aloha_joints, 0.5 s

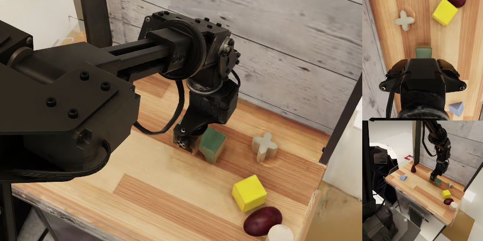R joints -4 17 22 1 50 89, 320 -20 50, 1 0 -100, -100 8 -1, 51. Camera 11 -144 601, 47 23 -85, 44 -90 0
[-0.078, 0.300, 0.376, 0.025, 0.873, 1.556, 0.99]

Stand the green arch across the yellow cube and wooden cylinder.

[-0.078, 0.360, 0.405, 0.034, 0.790, 1.542, 0.92]
